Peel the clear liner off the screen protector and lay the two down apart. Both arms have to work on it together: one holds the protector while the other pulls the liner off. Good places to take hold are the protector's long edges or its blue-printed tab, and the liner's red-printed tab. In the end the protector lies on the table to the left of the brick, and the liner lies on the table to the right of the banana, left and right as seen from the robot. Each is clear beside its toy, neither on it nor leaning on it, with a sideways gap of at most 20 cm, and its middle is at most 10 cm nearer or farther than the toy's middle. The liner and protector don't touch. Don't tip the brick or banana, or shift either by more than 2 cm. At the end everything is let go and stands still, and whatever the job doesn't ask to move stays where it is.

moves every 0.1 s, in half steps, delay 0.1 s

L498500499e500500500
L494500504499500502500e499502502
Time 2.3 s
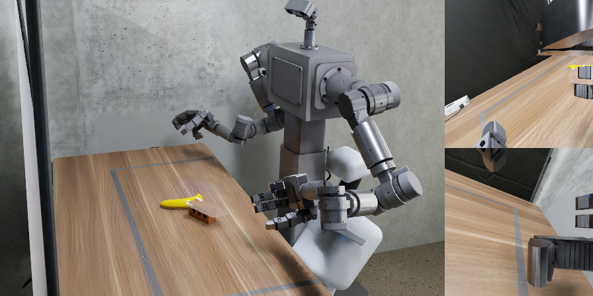C520 R457679787414539467524472407124e551678802 L529676587413538468465499594129e612662578

L487500506501498503500e501504504
L482500508504494501500e500504506
L475500510506492502500e499506508
L468500512505492504500e497506508
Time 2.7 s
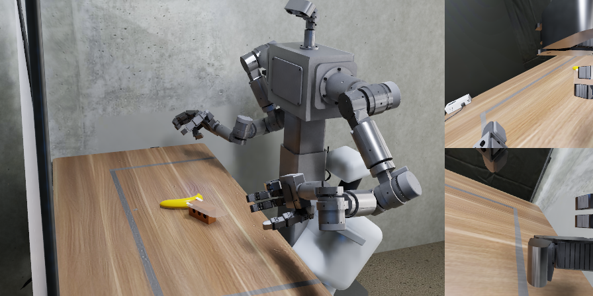C520 R457679787414539467524472407123e551678802 L526676587414538466462497592129e611663578

L462498512507490505500e495506509
L457496512509488505500e494506511
L452494515509486503500e493508512
L450494516511484504500e493508512
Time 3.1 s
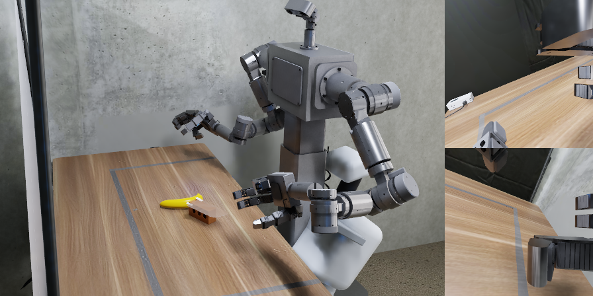C520 R457679787414539467524472407123e551678802 L517675589417539460453490588129e610664580

L445492516513484505500e495508515
L445492518513482505500e493508514
L442488519515480505500e492510516
L439488521518480504500e489508517
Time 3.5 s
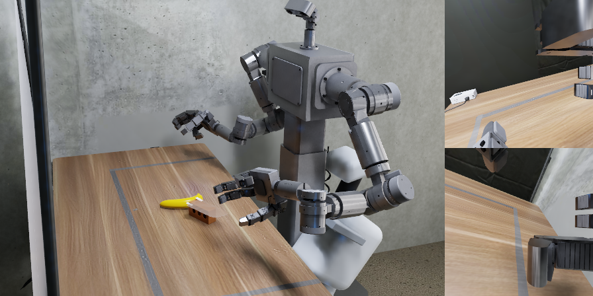C520 R457679787414539467524472407123e551678802 L503673592423542452440478577129e608666584

L440488519520480503500e488508517
L439486521522478504500e489508519
L439484521523476502500e489508519
L444486520523478500500e487508519
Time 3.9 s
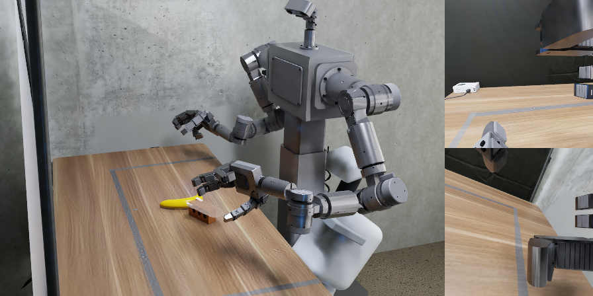C520 R457679787414539467524472407123e551678802 L492671595430548447430468563129e606667587

L443484522525478501500e486508521
L446486525527476501500e488508521
L451488523528476499500e490506522
L453488525530476498500e486506521
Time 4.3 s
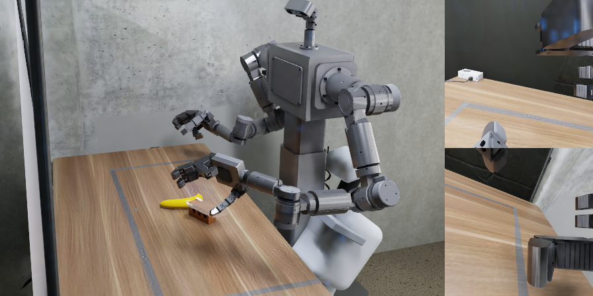C520 R457679787414539467524472407123e551678802 L480669599440560446420457542129e603669591

L457488525529478498500e486506521
L462492529531478496500e484504522
L464492529531478496500e486504521
L470496530530478494500e484504520
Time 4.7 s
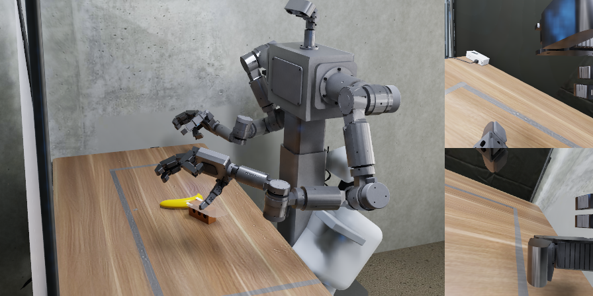C520 R457679787414539467524472407123e551678802 L470668604453575454413453513129e600670596

L474498531532478493500e484504522
L479500535532478493500e484502520
L485504537532480493500e484502520
L490506539531482490500e484502520
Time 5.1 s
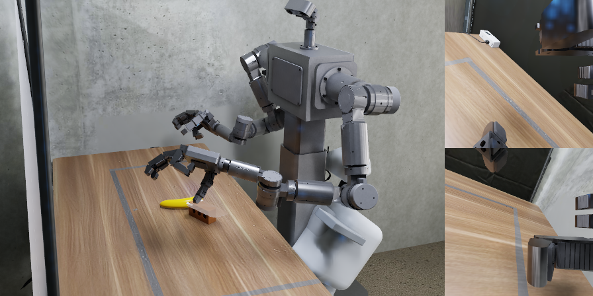C520 R457679787414539467524472407123e551678802 L465669611465588468410459487129e596670600

L494508540532480488500e484500520
L498508540527480489500e484500520
L504512542527482489500e485500518
L510516548530484487500e487500519
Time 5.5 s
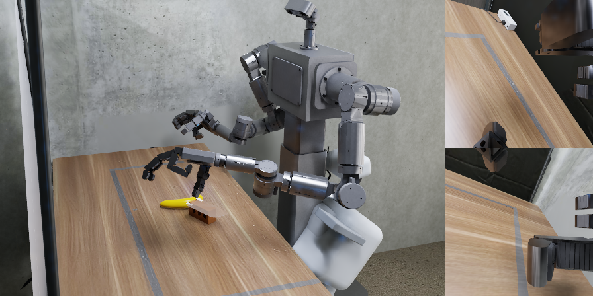C520 R457679787414539467524472407123e551678802 L465672619478597486410474465129e593670604

L512514543524484487500e485500518
L517516542524484487500e486498516
L522516544524484487500e486498514
L526516541522486487500e486498514
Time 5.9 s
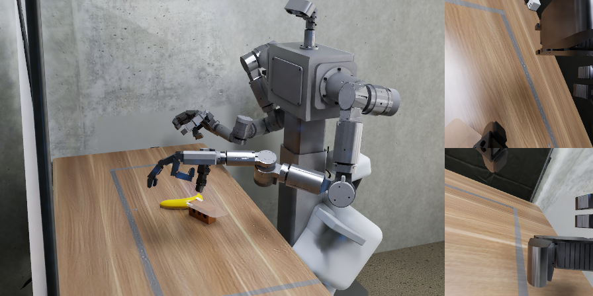C520 R457679787414539467524472407123e551678802 L467676627487599500413489452129e590670607

L527516542520486486500e486498514
L530514541517486487500e486498514
L533512538517486487500e487498512
L534514536515488488500e490498511
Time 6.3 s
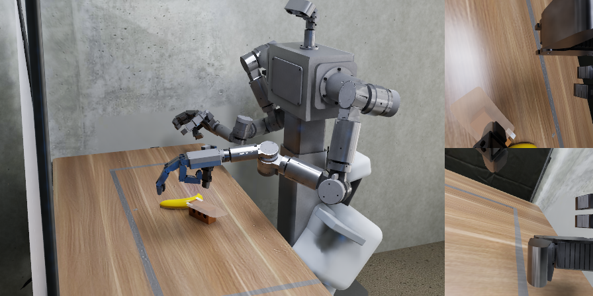C520 R457679787414539467524472407123e551678802 L473680635497599514419506442129e587669609

L535512534512490490500e490498511
L535512532510490489500e490496509
L534510525510490489500e488496509
L534508525510490491500e490498509
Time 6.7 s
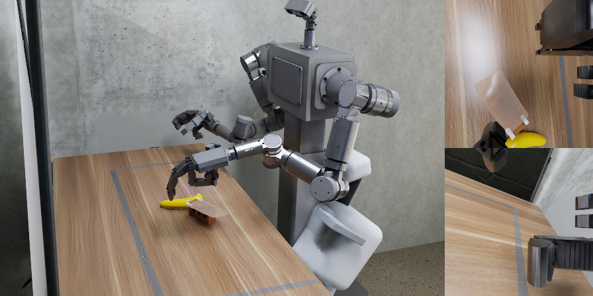C520 R457679787414539467524472407123e551678802 L481683641504597524425518436128e585668611

L532508522508492490500e492498510
L531508520505494491500e493498508
L528506517505494493500e494498506
L522504514504494495500e494498504
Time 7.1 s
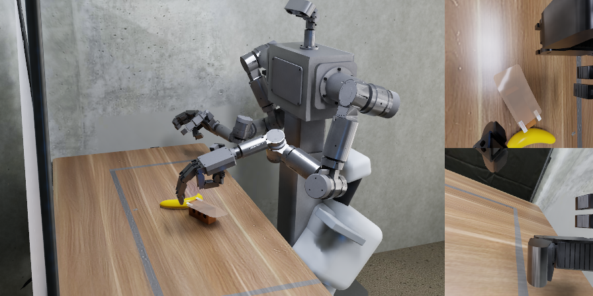C520 R457679787414539467524472407123e551678802 L487685645509595529431527433128e583668613

L519502513504496495500e494498504
L516502510e497500503
L512500507501498498500e499500502
L509498505e499500504
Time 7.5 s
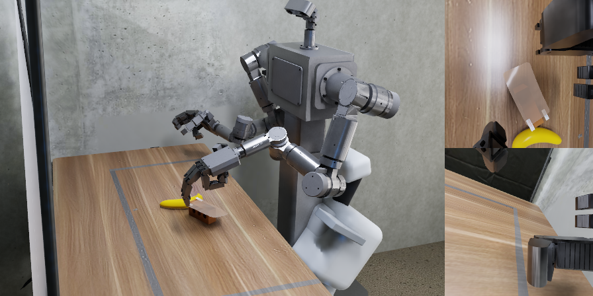C520 R457679787414539467524472407123e551678802 L491686647511594532434531431128e582667613

L503498503e501500503
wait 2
L501496503
L501496503
hold
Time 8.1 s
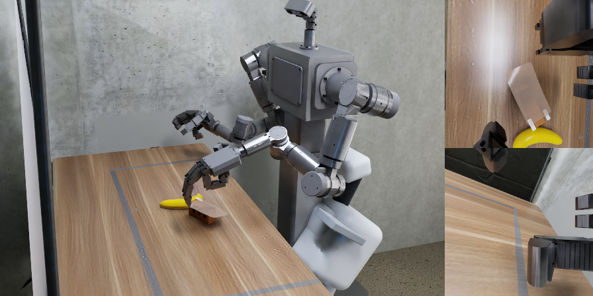C520 R457679787414539467524472407123e551678802 L491686647511594532435531431128e582668613

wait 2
L497526501e507504498
L497586501501498498500e524510494
L508630503501498496500e535512491
L515612499500500494500e531510492
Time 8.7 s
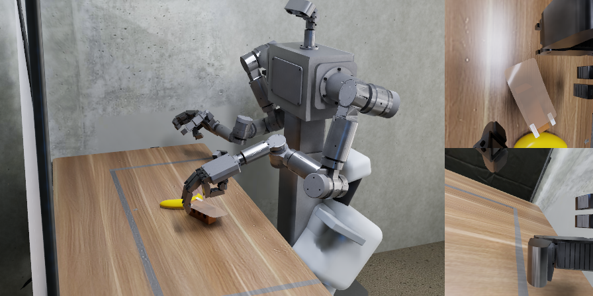C520 R457679787414539467524472407123e551678802 L491697648510593534436532430128e584668613

L509550499e514504497
L502510501
hold
hold
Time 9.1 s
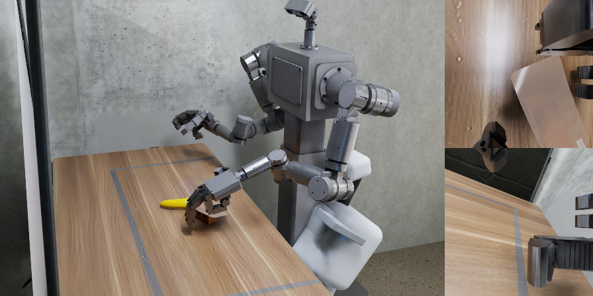C520 R457679787414539467524472407123e551678802 L493708648513593533437534430128e588669612

hold
R501500492496496499492 L499502502500500500475
R502500482495490496492 L497506501500500500475
R503500480495490496495 L497506501502500501491
R505500481493490495492e524498498 L498506499500502500484
R503500480493490495493e526496499 L500504500500502500485
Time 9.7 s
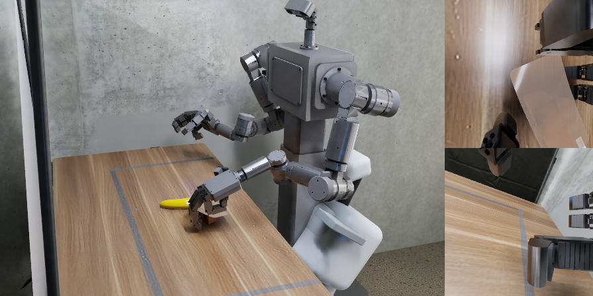C520 R457679783418539459529467410103e553678803 L492709648512593534436534431081e588669612

R503500480492490497494 L500504500500500500487
R503500480494490498493 L500502500500500500489
R505500481495488496493 L500502500500500500490
R503500480493488495491 L500500500500500500488
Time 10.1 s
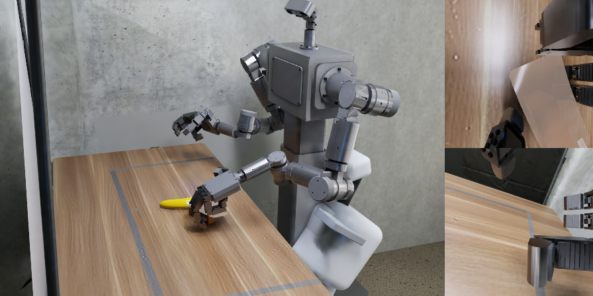C520 R458679779422539451535463414085e556677803 L492709648513593534436534431053e588669612

R503500480493490495494e522496499 L500500500500500500493
R502500482495490496493e525496496 L500502500500500500492
R504500482493490495493 L500500500500500500495
R505500481493490495491
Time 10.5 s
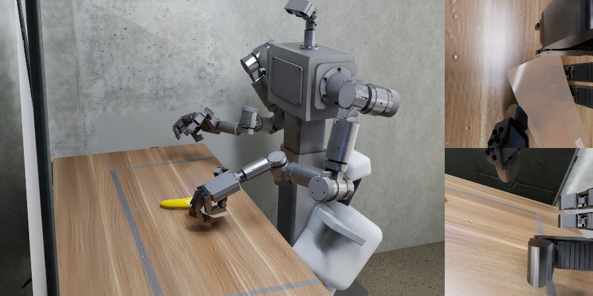C520 R458679775427539444540458419072e559677804 L492709648512593534436534431043e588669612

R504498478492490497494 L499498502
R503498480494488498491 L499494502
R503500480495488496493e524494498 L500488500
R503500480493490495491e529492491 L500480500
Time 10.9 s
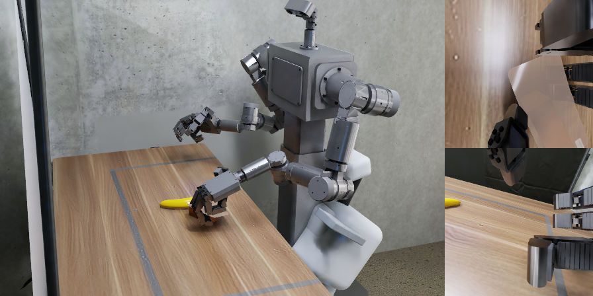C520 R459679771433538436545453424055e560677805 L492709648513593534436534431043e588669612

R505498481493490495494 L497474501
R505498481493490495500 L494472504
R503498480493490495500 L491474507
R502498482495490496500e520494497 L490476509497504503496
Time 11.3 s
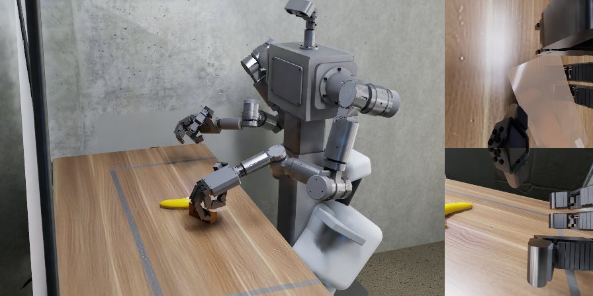C520 R460678767439537430549448430045e564676805 L492704649513593534436534431043e586669612

R503498480494488498500e525492494 L488476510495506507500
R503498480492490497500 L488478510493510508505
R503496480493490495500 L487478512490512509506
R503496480493490495500 L485478512490512509500
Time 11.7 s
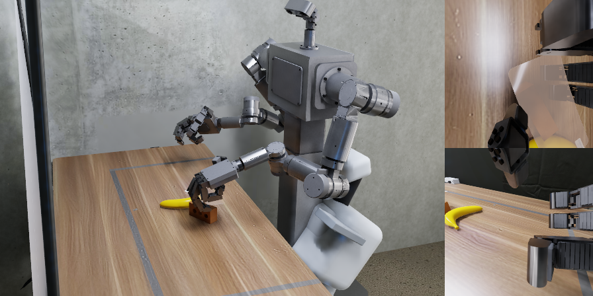C520 R460678762446535424553444436045e567675805 L489698651510595530431528433038e584668613

R505496481493490495500 L485480512490512509505
R505496481493488495500e518494496 L484482514492512510505
R503496480492488497500e520492492 L484482514492510510505
R502496482493490495500 L484480514490510509505
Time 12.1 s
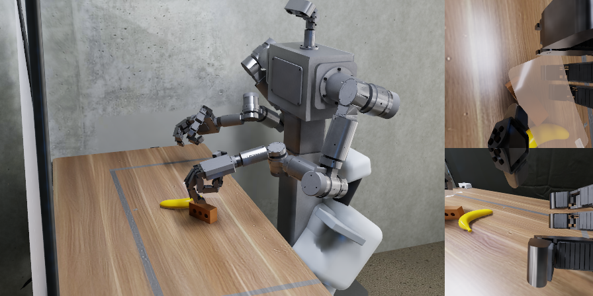C520 R461677757455532417557439445045e568674805 L485694654505598522423517439038e582667611

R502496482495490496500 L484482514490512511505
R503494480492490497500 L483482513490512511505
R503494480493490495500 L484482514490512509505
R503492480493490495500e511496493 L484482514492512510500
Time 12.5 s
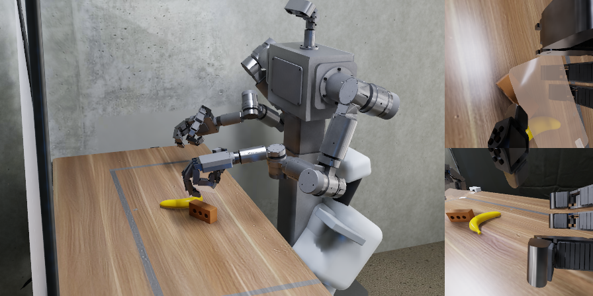C520 R462676754462530413558434452045e569674805 L482690657499599514417507445034e580666609

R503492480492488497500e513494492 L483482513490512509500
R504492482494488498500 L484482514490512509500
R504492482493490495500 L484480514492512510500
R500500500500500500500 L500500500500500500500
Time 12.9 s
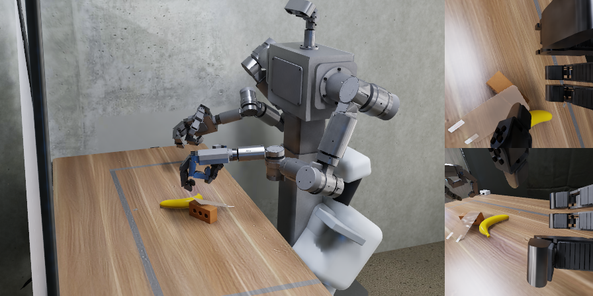C520 R463675750469527409560431459045e570674805 L479686660494599509413499452035e579664608

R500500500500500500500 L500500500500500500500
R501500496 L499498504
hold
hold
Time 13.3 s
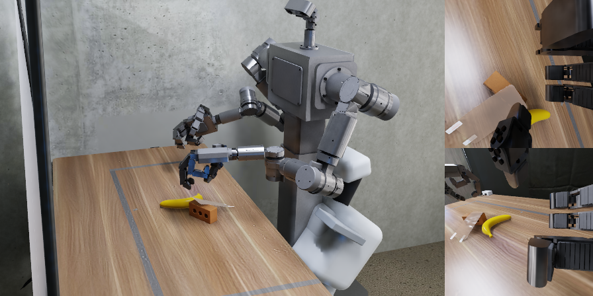C520 R463675750470527408560430460045e570674805 L479686660493599508412498453035e578664607

hold
L500500500500500500540
L500500500500500500540
L500500500500500500522
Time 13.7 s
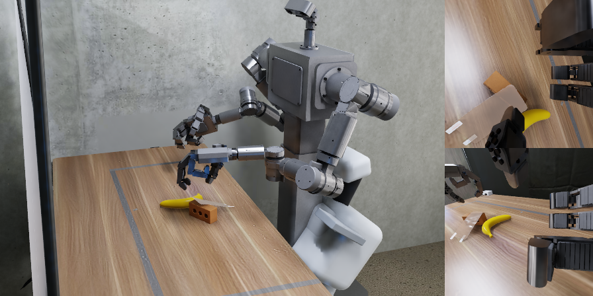C520 R463675750470527408560430460045e570674805 L479686660493599508412498453064e578664607

L500500500500500500507
hold
hold
hold
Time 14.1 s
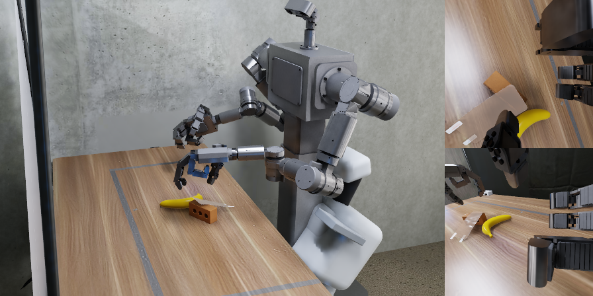C520 R463675750470527408560430460045e570674805 L479686660493599508412498453077e578664607

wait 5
L499500502e498500499
L495502507496506499500e498498495
L493506512492514499500e497496490
L493510519490520498500e495494483
L492512523487526500500e494490481
L492514527485530499500e493488478
